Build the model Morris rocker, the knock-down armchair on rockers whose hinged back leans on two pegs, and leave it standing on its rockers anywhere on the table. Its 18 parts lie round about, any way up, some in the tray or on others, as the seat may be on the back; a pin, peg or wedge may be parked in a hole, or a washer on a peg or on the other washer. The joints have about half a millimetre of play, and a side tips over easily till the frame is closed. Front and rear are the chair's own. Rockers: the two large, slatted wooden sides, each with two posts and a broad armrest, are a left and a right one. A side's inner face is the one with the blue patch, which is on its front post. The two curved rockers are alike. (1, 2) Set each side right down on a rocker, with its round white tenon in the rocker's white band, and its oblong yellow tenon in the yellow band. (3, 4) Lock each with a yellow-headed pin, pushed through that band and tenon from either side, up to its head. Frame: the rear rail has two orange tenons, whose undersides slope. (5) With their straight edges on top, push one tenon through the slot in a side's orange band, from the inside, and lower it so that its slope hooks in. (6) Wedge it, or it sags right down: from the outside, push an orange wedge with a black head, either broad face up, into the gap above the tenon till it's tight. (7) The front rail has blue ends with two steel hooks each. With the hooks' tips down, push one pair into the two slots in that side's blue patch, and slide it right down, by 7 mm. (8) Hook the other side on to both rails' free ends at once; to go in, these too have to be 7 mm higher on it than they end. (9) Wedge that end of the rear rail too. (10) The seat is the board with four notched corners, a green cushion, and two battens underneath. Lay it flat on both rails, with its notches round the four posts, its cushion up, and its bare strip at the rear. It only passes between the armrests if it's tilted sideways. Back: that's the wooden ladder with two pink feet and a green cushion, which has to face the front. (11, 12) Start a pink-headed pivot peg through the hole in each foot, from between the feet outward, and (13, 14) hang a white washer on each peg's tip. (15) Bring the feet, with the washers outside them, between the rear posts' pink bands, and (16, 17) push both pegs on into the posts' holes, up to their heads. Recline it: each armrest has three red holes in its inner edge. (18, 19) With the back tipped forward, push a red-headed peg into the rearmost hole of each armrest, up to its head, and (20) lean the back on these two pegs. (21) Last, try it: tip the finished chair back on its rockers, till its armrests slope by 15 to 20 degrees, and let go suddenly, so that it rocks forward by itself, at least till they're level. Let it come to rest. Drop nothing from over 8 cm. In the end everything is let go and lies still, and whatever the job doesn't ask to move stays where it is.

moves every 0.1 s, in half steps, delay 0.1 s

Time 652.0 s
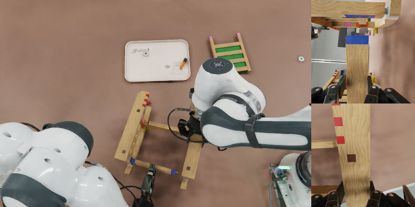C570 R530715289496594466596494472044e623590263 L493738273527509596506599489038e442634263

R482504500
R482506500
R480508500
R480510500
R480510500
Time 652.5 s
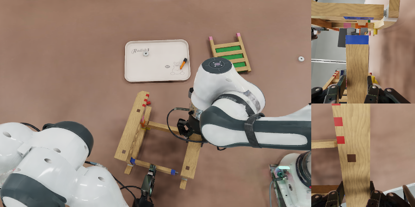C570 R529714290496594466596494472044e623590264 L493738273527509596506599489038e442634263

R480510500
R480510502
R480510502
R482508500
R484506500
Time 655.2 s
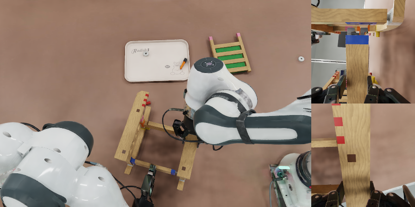C570 R526716289497593464596492473044e620590268 L493738273527509596506599489038e442634263

R496490498
R496490498
R496490498
R498492500
R498494500
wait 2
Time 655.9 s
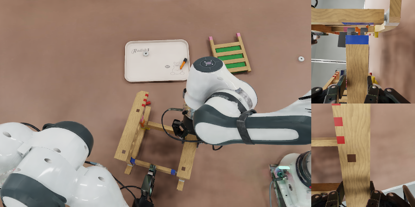C570 R525714289497593464596493473044e620590268 L493738273527509596506599489038e442634263

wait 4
R498502500
R496502500
R494502500
R492502500
R490502500
R490502500
R490502500
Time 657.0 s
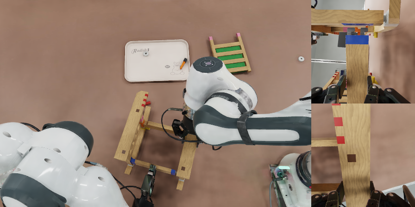C570 R525714289497593465596493473044e620590268 L493738273527509596506599489038e442633263

R490502500
R490502500
R490502502
R492504502
R492506502
R494508504
R494508504
R492510502
R492510502
R490510500
R490510500
R490508498
R488508498
R488506500
R488506500
R490506502
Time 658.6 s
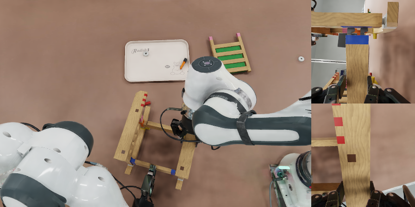C570 R524714290497594465596493473044e620590268 L493738273527509596506599489038e442633263

R490506502
R490508504
R488508504
R486508504
R486510502
R486508502
R486508502
R488508502
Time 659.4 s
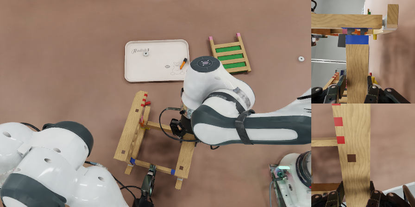C570 R524714290497594465596493473044e619590269 L493738273527509596506599489038e442633263

R488508502
R488508502
R490506502
R490506502
R492504502
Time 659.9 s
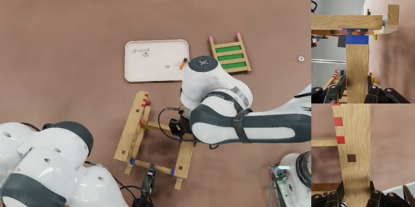C570 R523714290498593464596492473044e618590270 L492738273527509596506599489038e442633263

R494502502
R496500502
hold
hold
R504500498
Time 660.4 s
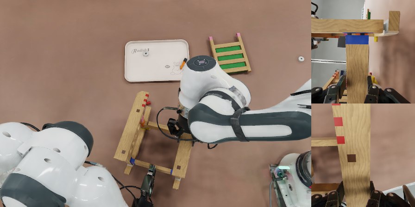C570 R521715290497593464596493473044e617590271 L493737273527509596506599489038e442633263

R504500498
R504500498
R504500498
R504500498
R504500498
R502500498
R500500498
R498500500
R496500500
R494500502
R492500502
R492500502
R492500502
R492500502
R492500502
R492500502
R492500502
R494502500
R494502500
R494502500
R494500500
R496500500
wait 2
